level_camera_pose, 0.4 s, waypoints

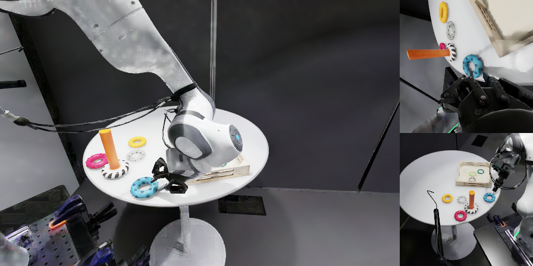R -146 476 504, -68 68 28, 63 73 -25, 36. Camera 530, 0 49 87, 100 1 0
R464619376432568528563573475036

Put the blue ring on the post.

R465621376432568526564573476036
